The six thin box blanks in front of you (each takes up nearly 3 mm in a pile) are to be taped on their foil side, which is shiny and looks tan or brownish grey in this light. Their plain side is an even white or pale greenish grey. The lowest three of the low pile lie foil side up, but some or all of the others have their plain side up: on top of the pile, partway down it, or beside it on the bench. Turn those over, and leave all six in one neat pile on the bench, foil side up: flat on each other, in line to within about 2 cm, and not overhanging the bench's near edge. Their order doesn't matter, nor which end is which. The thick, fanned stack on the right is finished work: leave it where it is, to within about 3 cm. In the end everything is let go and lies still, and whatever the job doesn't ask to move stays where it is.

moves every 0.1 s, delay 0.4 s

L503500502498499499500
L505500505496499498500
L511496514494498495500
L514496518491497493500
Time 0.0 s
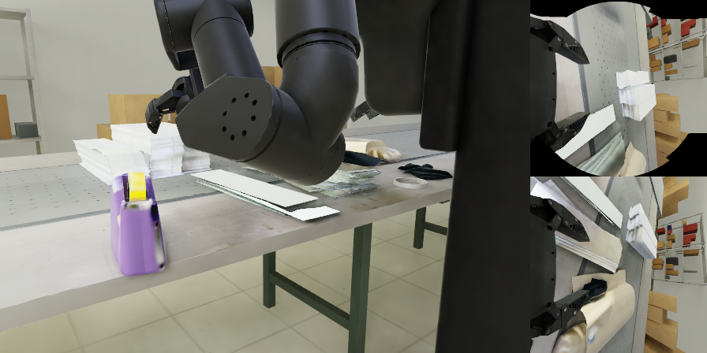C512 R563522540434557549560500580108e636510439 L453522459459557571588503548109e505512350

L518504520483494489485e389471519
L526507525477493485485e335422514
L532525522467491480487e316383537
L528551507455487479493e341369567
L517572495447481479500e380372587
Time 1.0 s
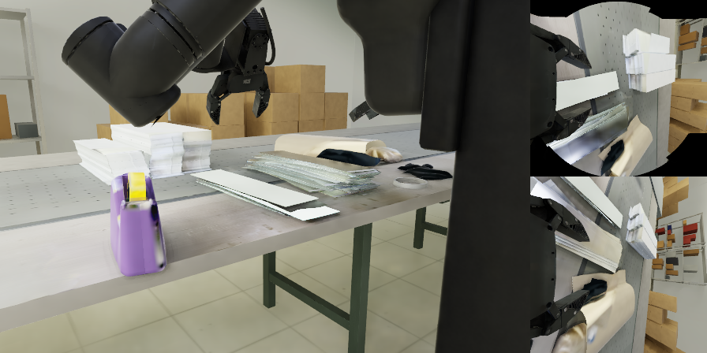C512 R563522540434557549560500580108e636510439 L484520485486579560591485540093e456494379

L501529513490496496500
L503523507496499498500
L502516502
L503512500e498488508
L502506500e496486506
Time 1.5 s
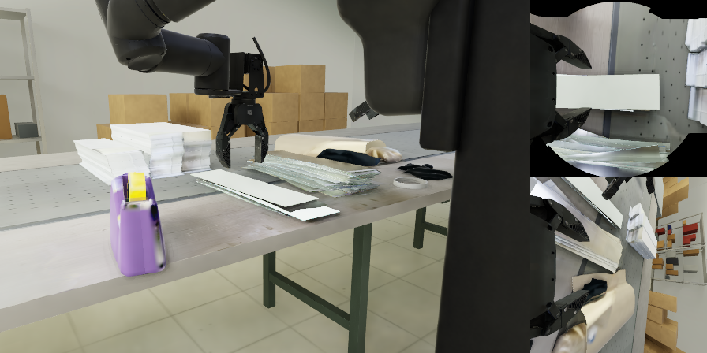C512 R563522540434557549560500580108e636510439 L486549487499600503576499565093e449476410

L496500501
hold
hold
hold
hold
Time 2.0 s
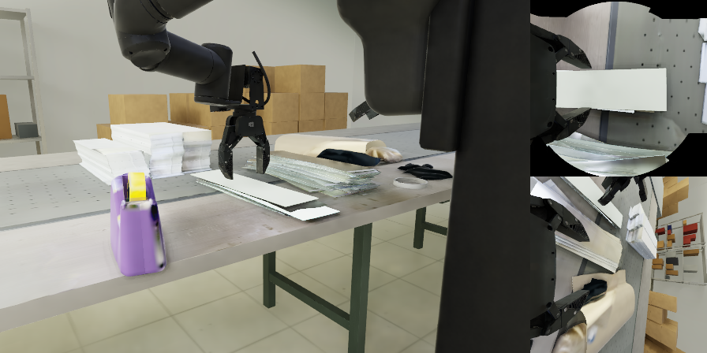C512 R563522540434557549560500580108e636510439 L487555488500600500576500565093e450474415

L501501500
L501503500
L502508500
L503512500e500492507
L504514498e500491507
L499511499
L499508500
L500506499
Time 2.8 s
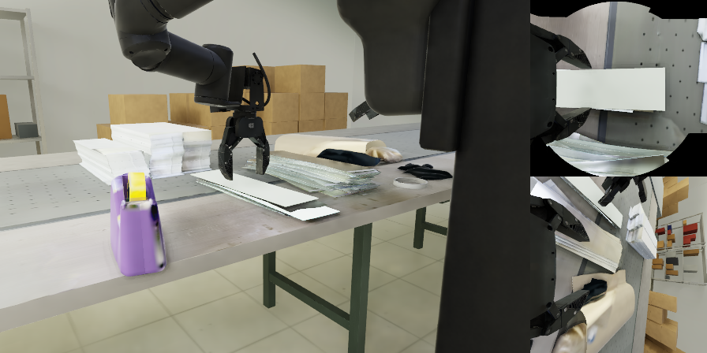C512 R563522540434557549560500580108e636510439 L487557489500600501576499565093e450474415

L501504499
L501503498e500496503
L501502498e499495503
L500502498
L501502498
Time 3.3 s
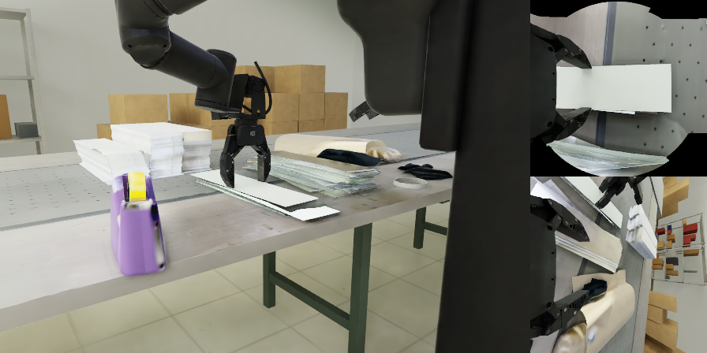C512 R563522540434557549560500580108e636510439 L487561489500600501576500565093e450472417

L501502498
L501502498
L501502498
L501502498
L501501499
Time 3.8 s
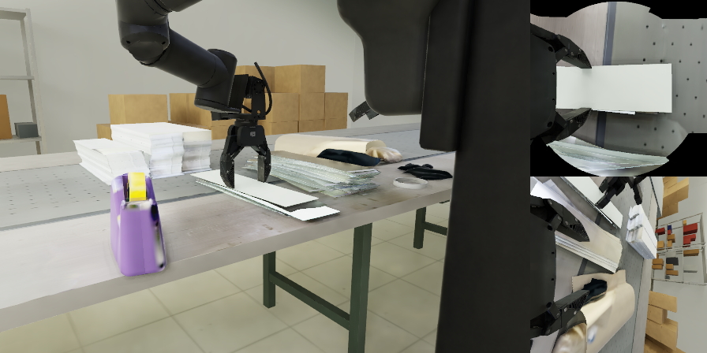C512 R563522540434557549560500580108e636510439 L487561489500600501576500565094e450471418

L501500499499500500515
L501500498499500500515
L500501499500500499512
L499502501501500500506
L499503501e499493503
L499504501e499492504
L497499503
L498497503
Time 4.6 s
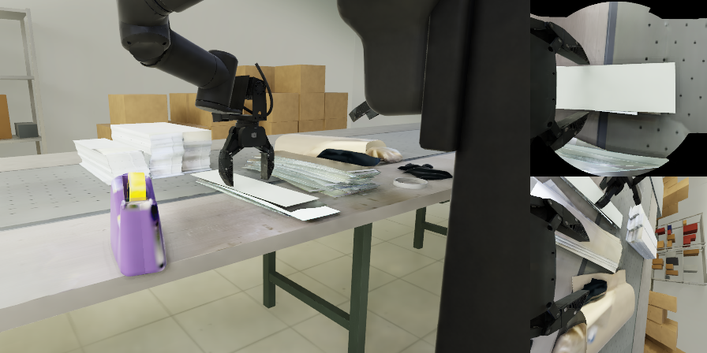C512 R563522540434557549560500580108e636510439 L488562488500600500576500565108e450471418

L498497503
L498497504
L498497504
L498497503
L499497502
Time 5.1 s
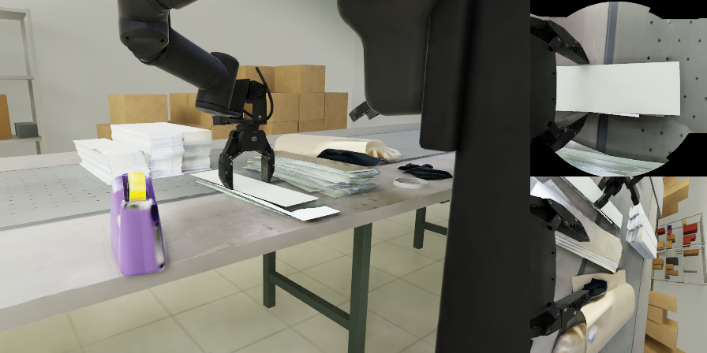C512 R563522540434557549560500580108e636510439 L488564487500600499576501565109e450469419

L499498502
hold
hold
hold
hold
L500500500500500500481
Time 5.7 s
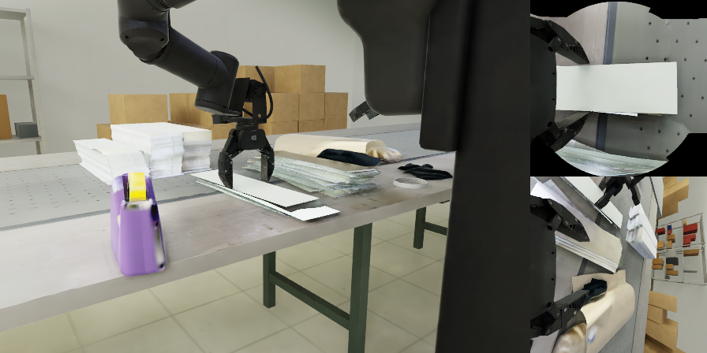C512 R563522540434557549560500580108e636510439 L488563488500600500576500565109e450469419

L500500500500500500481
L500500500500500500484
L500501499499500500490
L500501499499500500490
L500501499500500500490
L500498499
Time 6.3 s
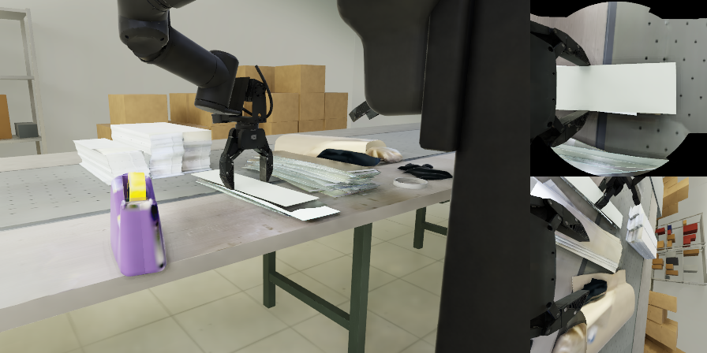C512 R563522540434557549560500580108e636510439 L488563488500600500576500565101e450469419

L499495499
L491490493
L483485489500501500490
L472484481
L467484477500502500490
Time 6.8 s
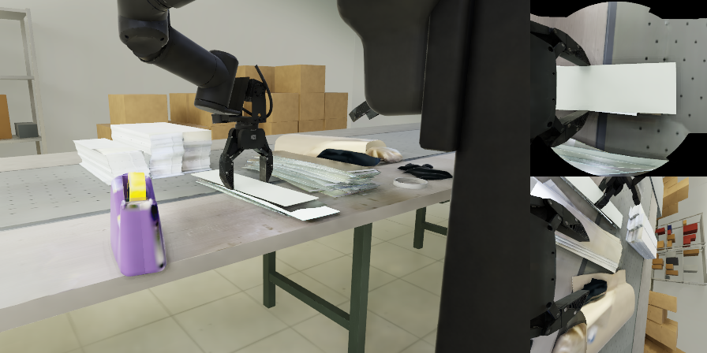C512 R563522540434557549560500580108e636510439 L488563488500600500576500565101e449468418

L459490471
L457494469501502500490
L456500467500502500490
L458503469500502500490
L463510474
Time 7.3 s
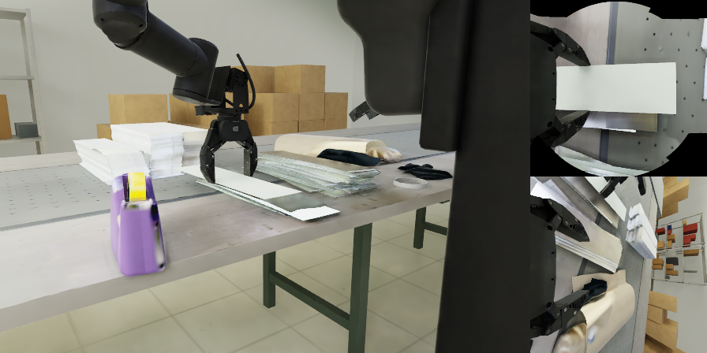C512 R563522540434557549560500580108e636510439 L476557479500600499577500563101e443464408

L468515477500501500490
L481518485
L489520489e502512495
L497516495e503512499
L501512498
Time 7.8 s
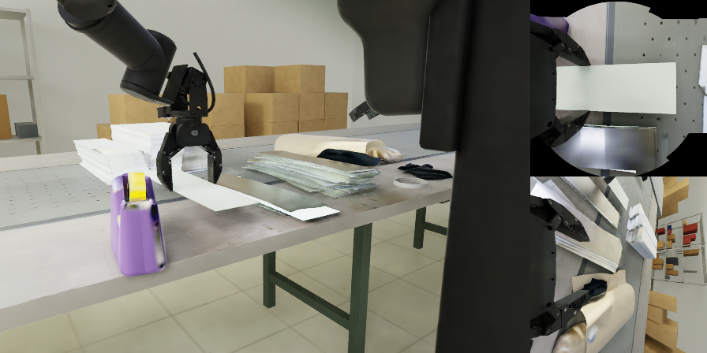C512 R563522540434557549560500580108e636510439 L456559465500600501580500560101e438460393

L502505500
L503502501
hold
hold
hold
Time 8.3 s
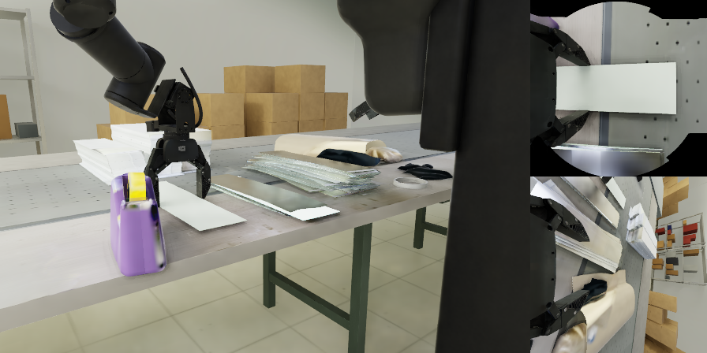C512 R563522540434557549560500580108e636510439 L451566461500600500580500560101e439463391

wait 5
L500500500500500500514
L500500500500500500508
L500497500500500500506
L501493500
L510486504
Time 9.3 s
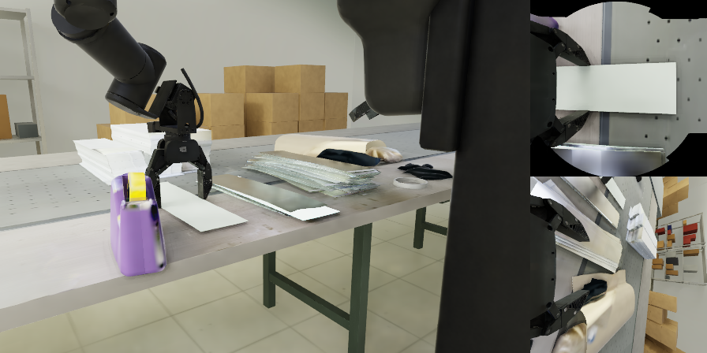C512 R563522540434557549560500580108e636510439 L452566461500600500580500560101e439463391

L518480508
L532480513501499500500
L541481517
L552487519500500500500
L556493520500499500500
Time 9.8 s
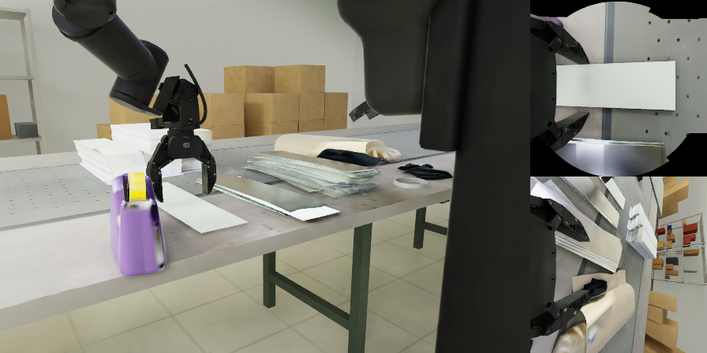C512 R563522540434557549560500580108e636510439 L455563462500600499580500560108e439463392

L558500518
L556503517500500499500
L548508514
L540512512499499500500
L525514507
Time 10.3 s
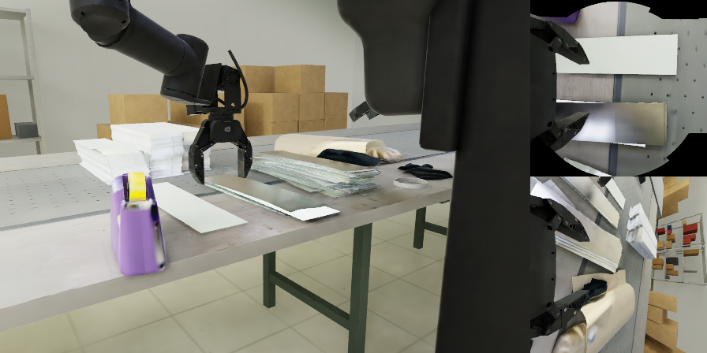C512 R563522540434557549560500580108e636510439 L477557471499600500578500563108e441465400

L515515503
L504512500
L502509499e500495505
L499504499e498493503
L497500500
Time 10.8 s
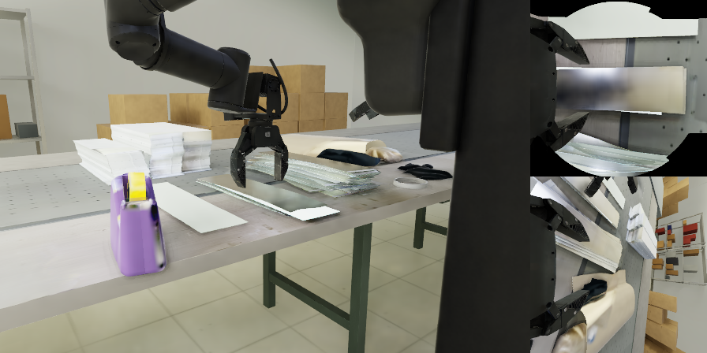C512 R563522540434557549560500580108e636510439 L497561478500600500577500564108e448472412

L498499500
hold
hold
hold
hold
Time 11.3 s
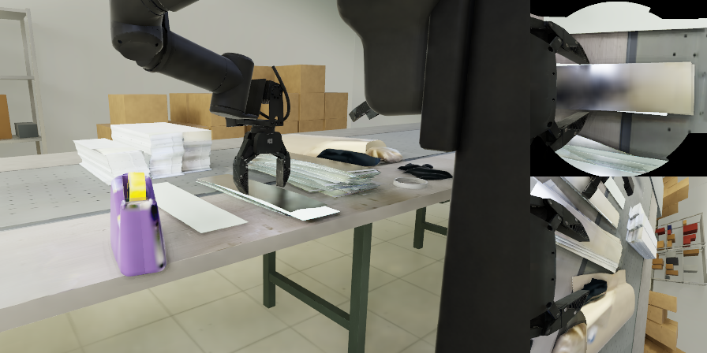C512 R563522540434557549560500580108e636510439 L498564477500600499577500564108e449472414

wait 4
L499500500501500500482
L499500500501500500482
L500500500500500499485
L500501500500500499490
L500501500500500500490
L500500500500500500490
R498499498498500501500 L500498499
R496498496496501501500 L499495499
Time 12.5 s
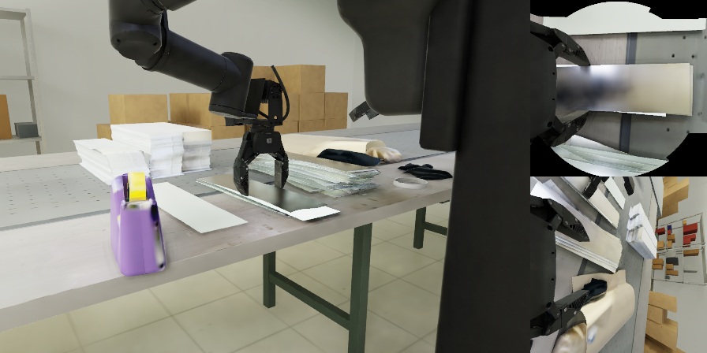C512 R563522540434557549560500580108e635510439 L497564477500600500577500564101e448472413

R490495492491501503500 L490489495
R484492488487501505500 L481485492
R479489484487500510500 L468484486501501500490e484478478
R484489491490501505500 L479490490e489482487
R486492489484502502500e542475557 L473490488
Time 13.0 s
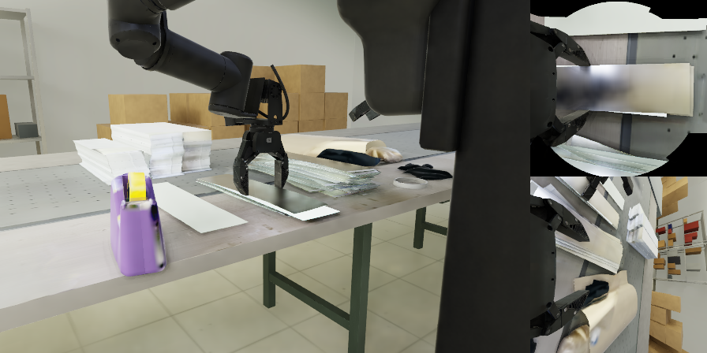C512 R562523539434559547561506579108e634511441 L497563477500600500577500564101e447471412

R478490479473500503500e564458575 L465492481500502500490
R473482468461499507500e577442584 L448494475500502501490
R468470455450497512500e578433589 L448500475
R466461446438496515500e571429591 L450503476500501500490
R465458440428493517500e558430592 L458509479
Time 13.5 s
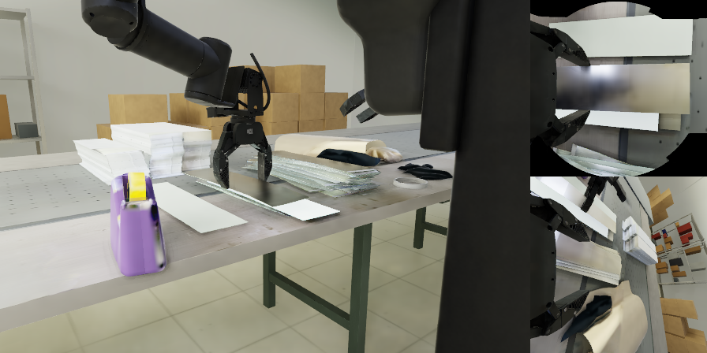C512 R554523533428559536559524577108e630513450 L485557470501600500578499562101e442464403

R467460439420491517500e540436591 L463512482500501501490e499504481
R468464445417488516500e517448586 L477515488e501508489
R469468454420485515500e495462580 L488517492
R472475468431483513500e476478568 L498514496
R474486481447484513500e460494552 L500510498
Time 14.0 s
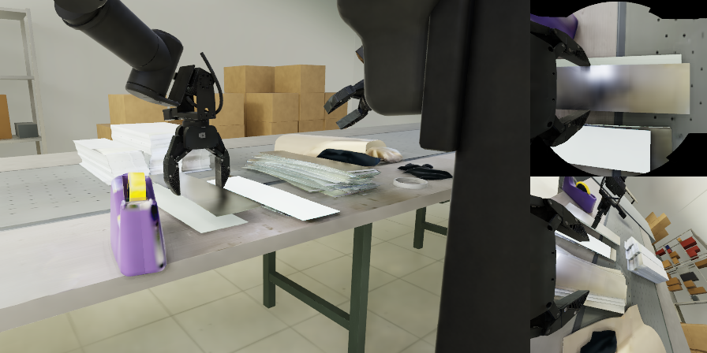C512 R538522520418556509542549576108e641505466 L461559459500600500580500560101e438459389

R477498488470487511500e458505530 L503505500
R481501486484490510500 L502502500
R487497491492493507500
R491498495495496505500
R495498499498498503500e497497506
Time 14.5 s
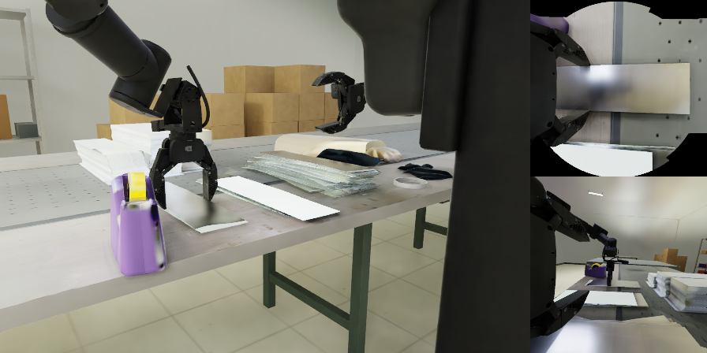C512 R525513500415515449510599512108e636497490 L456565456500600500580500560101e438461387

R497499500e504494505
hold
hold
hold
hold
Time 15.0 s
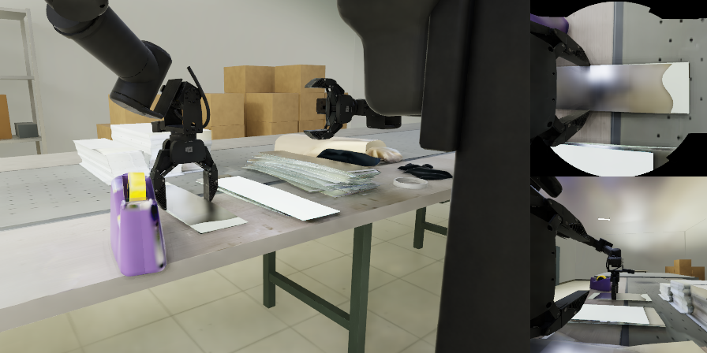C512 R520512497420499441499600500108e625500494 L456566456500600500580500560101e438462387

L500500500500500500514
L500500500500500500508
L500497501500500500507
L501494501
L509488506
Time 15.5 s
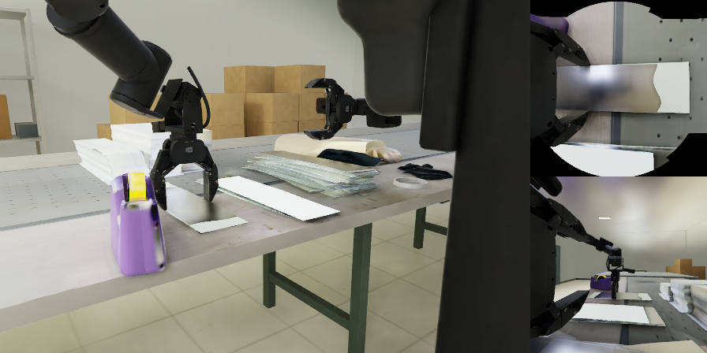C512 R520512497420500440500600500108e626499494 L456566456500600500580500560101e438462387

L515482512
L526481520
L534482525
L543488529
L545493531
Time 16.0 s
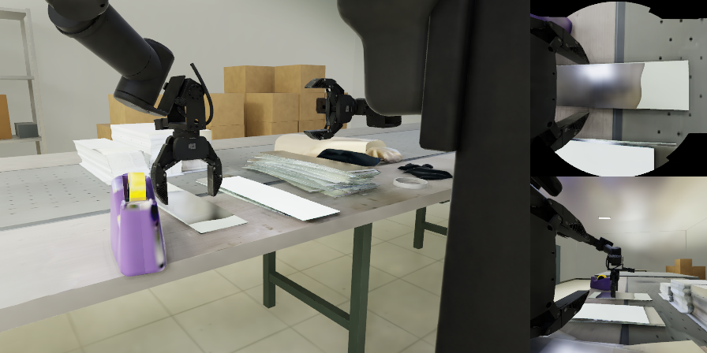C512 R520512497420500440500600500108e626499494 L459563457500600499580500560108e438461388

L547499530e513517535
L545503528e516518535
L539509523
L532511520
L519514512
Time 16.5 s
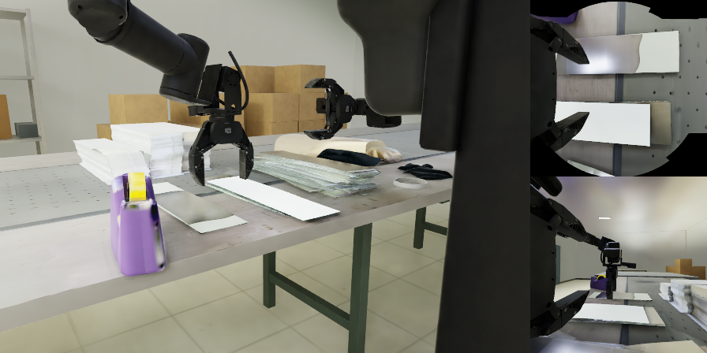C512 R520512497420500440500600500108e626499494 L477557470499600500580500560108e441464400

L511515506
L503512501
L502508500e501496506
L499504500e500494504
L497500501
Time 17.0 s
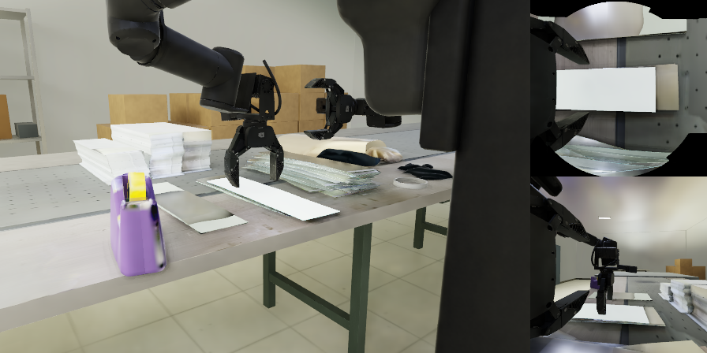C512 R520512497420500440500600500108e626499494 L493562480500600501580500559108e448470413

L497499501
hold
hold
hold
hold
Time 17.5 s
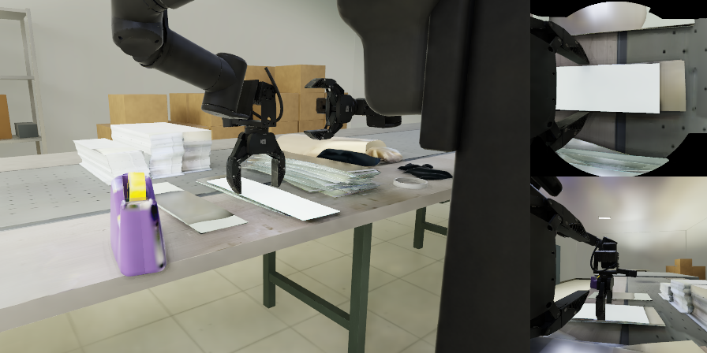C512 R520512497420500440500600500108e626499494 L494565480500600500580500560108e449470415

hold
L500500500
L501500501
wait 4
L500500500500500500482
L500500500500500500482
L500500500500500500484
L500500500500500500490
L500500500500500500490
L500500500500500500490
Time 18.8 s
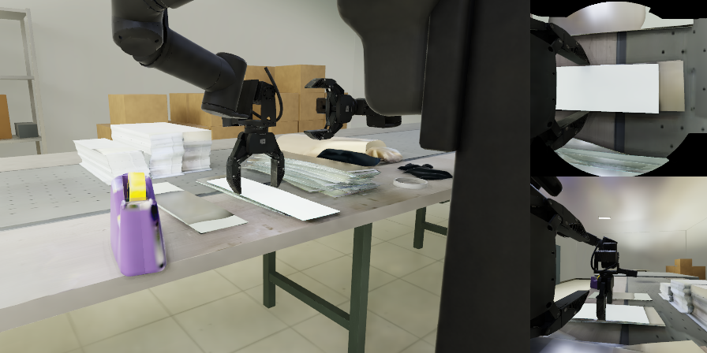C512 R520512497420500440500600500108e626499494 L494564481500600500580500560104e448470415

L500496500
L500492500
Re509491506 L498480501502500497490
R500500501e512487508 L496472501504499495490
R500502499 L492463502509499489490
R497500498 L492457502513500483490
R487498493 L483454502518500478490
R478499487e502493506 L483452503521500474490
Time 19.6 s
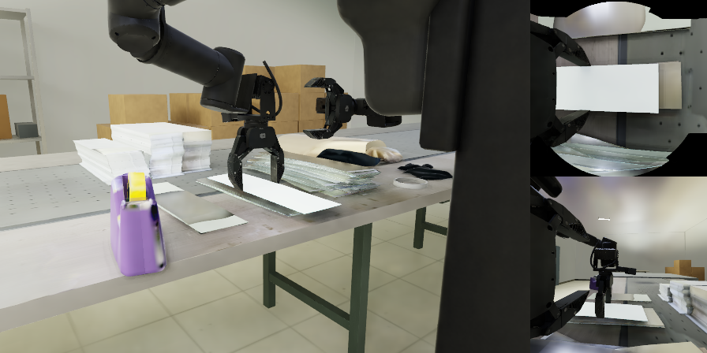C512 R520512497420499441499600500108e627498495 L494560480503600501580497560101e447468412

R467500477e497497505 L478456500522499471490
R463505471 L478460501523498469490
R455508464 L476472498522498469490
R451510463 L479480499521499471490e505519483
R470505476 L485491497512499481490e505517492
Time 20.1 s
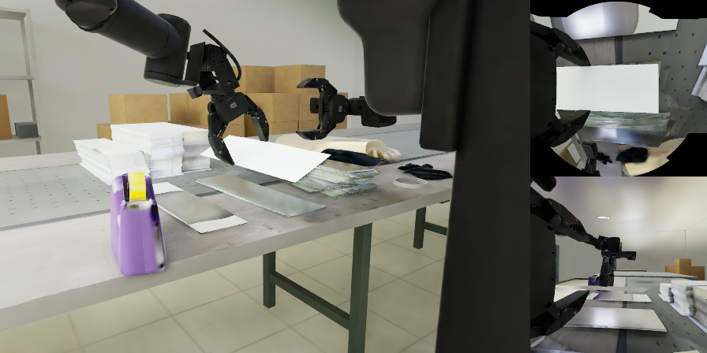C512 R513513494419500441500600501108e626497497 L491537482541586529570450551101e438461391

R471507477 L486498498512498481490
R461513474 L489496501517500478490
R472508476 L490503498510499484490
R477507483 L492503498508499485490
R472512484 L492499500512500483490
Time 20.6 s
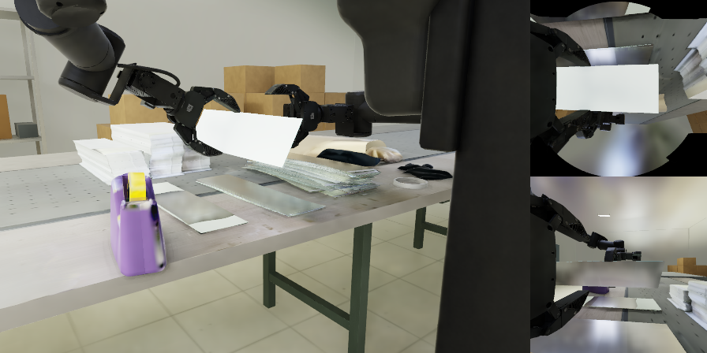C512 R494517480420501440500600501108e615503493 L482524483572543554535410525101e439465379

R475509480 L493504499509500487490
R484506487 L496503500505500491490
R493504497 L497501500502500496490
R498502499 L500502500
hold
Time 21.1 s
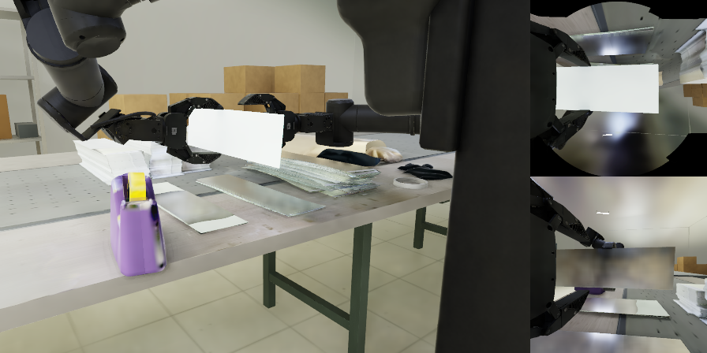C512 R478522469420501440500600501108e604508489 L477523482580506559505400503101e442473384

hold
hold
hold
hold
hold
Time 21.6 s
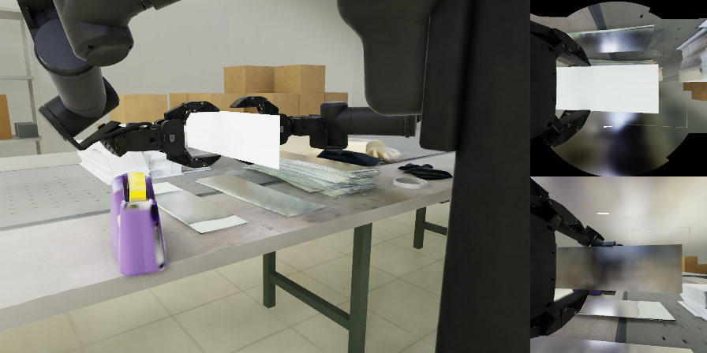C512 R475523467420500440500600500108e601509488 L476523483580500559500400500101e443476386

hold
hold
R499499499
R498499498
R495499496
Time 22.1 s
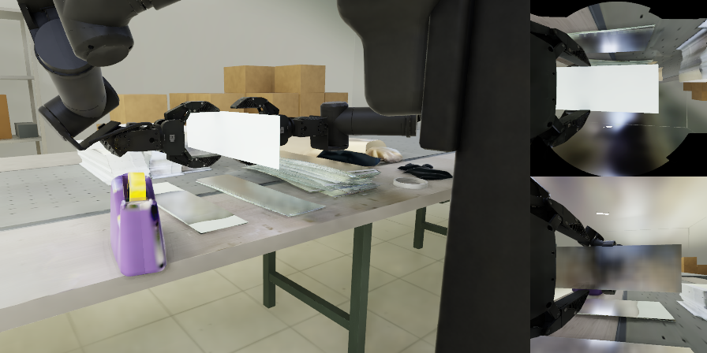C512 R475523467420500440500600500108e602508488 L476523483580500559500400500101e443476386

R493499494
R494499495
R496500497
R497501499
R498501499
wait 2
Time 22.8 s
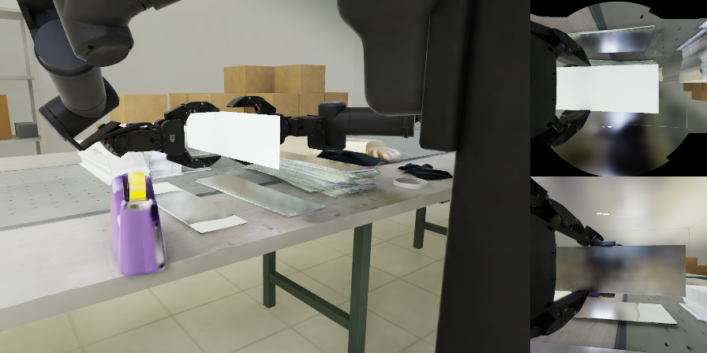C512 R473523465420500440499600500108e600509487 L476523483580500559500400500101e443476386

R500501500500501499482
R500501500500501499482
R501499499499500500484
R500499500499500500490
R500499501500500500490
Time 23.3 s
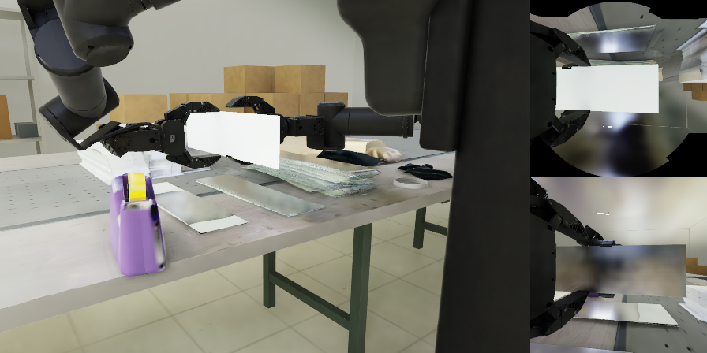C512 R473523465420500440500600501107e600509487 L476523483580500559500400500101e443476386

R500499501500500500490
hold
L499500500501500500514
L499500500501500500508
R502500502 L495501498499499501507
R505501504501500499490 L492501495
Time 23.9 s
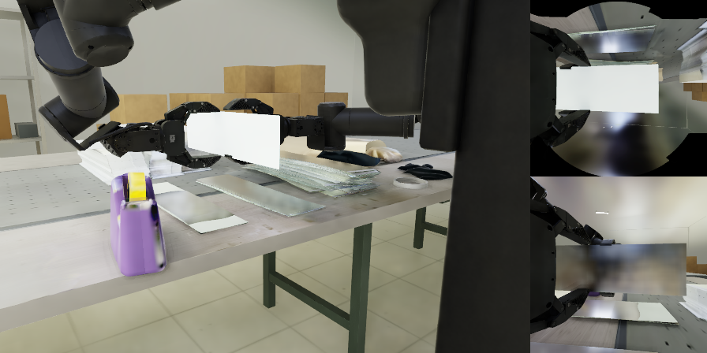C512 R473523465420500441500600500101e600509487 L476523483580500559500400501101e443476386

R512502509505500493490 L482501488495500507500
R516502512509500489490 L475500485491500513500
R521505515514500484490 L466501482486500520500
R524510517518500479490 L464505480483500525500
R525516518521499474490 L463512480479500530500
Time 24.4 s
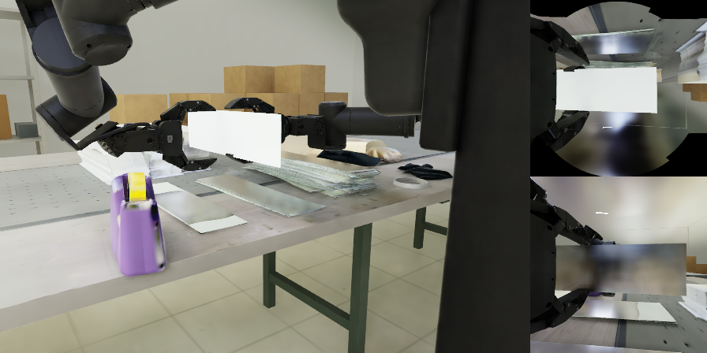C512 R474523466420503441503600501101e601508488 L475524481580503560502400503108e442474385

R524523517523498471490 L465519480477500532500
R521530514525498470490 L472528483475501534500
R519534512526498468490 L475535485474501536500
R514537506525498469490 L484542490473501537500
R507537502523498471490 L492545494473501536500
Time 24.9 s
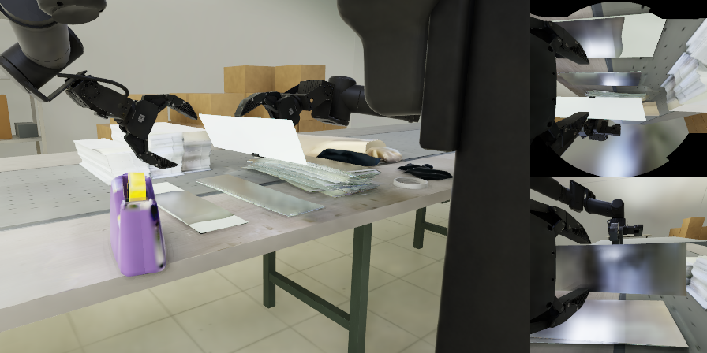C512 R485530475430549448540587528101e607503496 L458531471568553551542415533108e438463379

R503538500521498473490 L501544497477502530500
R500537499519498475490e447487499 L505542499481502524500e506520532
R499532498514498481490e455480504 L504535500488501515500e507522524
R500528502512498485490 L506531500493500508500
R501519504508499491490 L500521499497500504500
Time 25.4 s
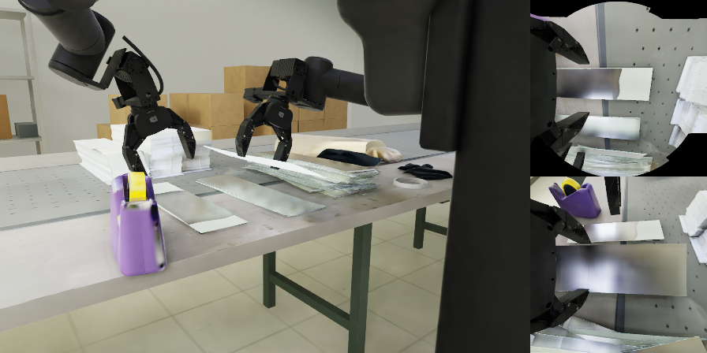C512 R494549481473594480575534557101e592498501 L448550465521596516576473559108e438459383

R500513501504499496490e487487505 L502514500
R501506502e495489507 L500506500
R502502504 L501503501
R501501502
hold
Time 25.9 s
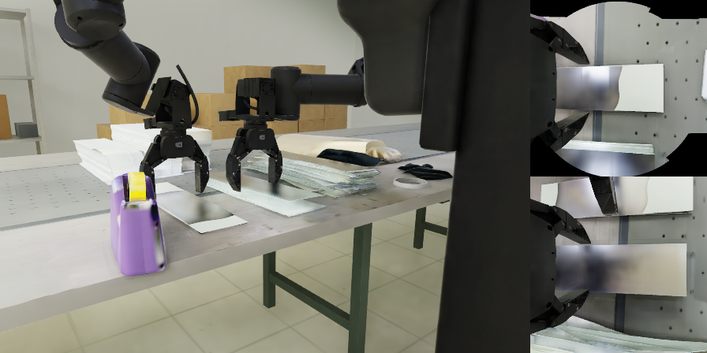C512 R494563480499600498579502562101e575492500 L449565465500600500580500560108e440467394

hold
hold
R500500501501500500514 L501500501
R500501501500500500508 L502500501
R500498500500500500506 L502500501
R500496500e496484511
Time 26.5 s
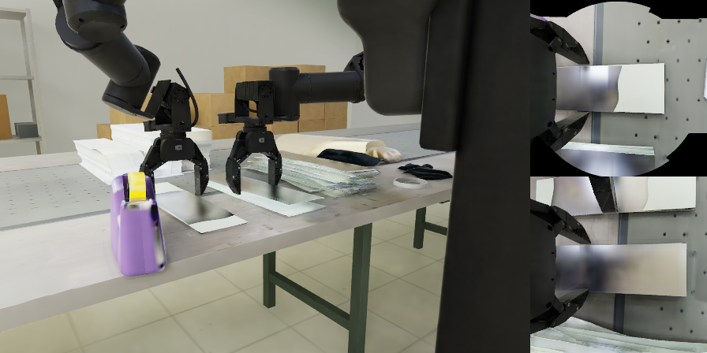C512 R494564480500600499579501562101e573490502 L449566465500600500580500560108e440467394

R500495500e495479514
R500494505
R500496502
hold
hold
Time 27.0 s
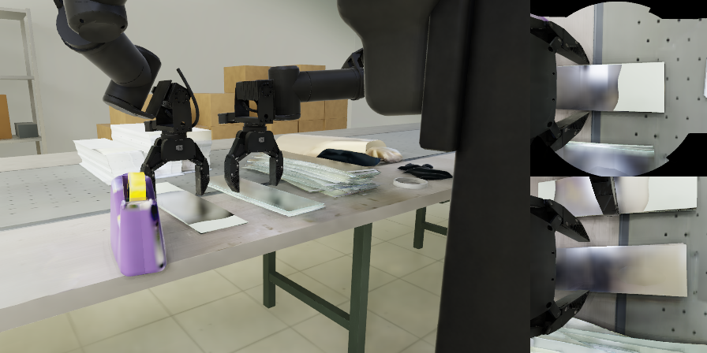C512 R494563480500600499579501561107e573488503 L449566466501600500580499560108e440467394

hold
L500500500500500501482
L500500500500500501482
L500500500500500500484
L501502500500500499490
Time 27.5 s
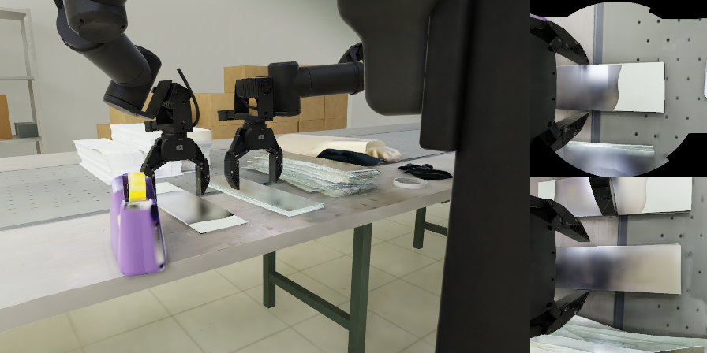C512 R494562481500600500579500562107e572485506 L449566466500600500580499560108e440467394

L501502500500500499490
L501502500500500500490
L501502499
L500502499
L500502499
